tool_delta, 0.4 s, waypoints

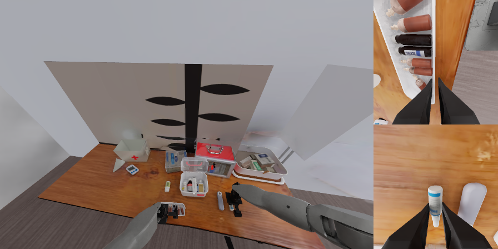R 338 949 302, 1 100 -3, -100 1 9, 26. L -159 956 233, 1 99 16, -4 16 -99, 13. Base. Camera 975, 0 58 81, 100 0 0

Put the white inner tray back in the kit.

R500502500499500500517 L500499500500500500487 B500500500
